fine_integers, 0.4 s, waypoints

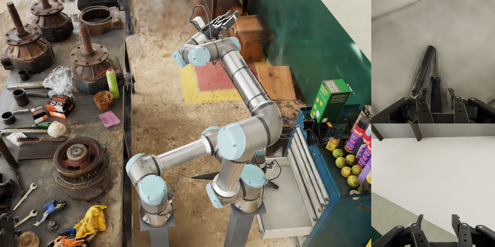R 485 -206 1403, 42 -83 37, -87 -25 43, 56. L 349 -490 245, -14 -21 -97, -84 54 0, 42. Camera -790 202 2138, 67 -10 -73, -15 -99 0
48490,-20589,140316,12418,-4014,13601,5605,34908,-49009,24464,13943,-25547,1781,4165

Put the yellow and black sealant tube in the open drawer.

48496,-20585,140296,12429,-4019,13591,5561,38552,-37205,37867,14300,-25237,1863,4124
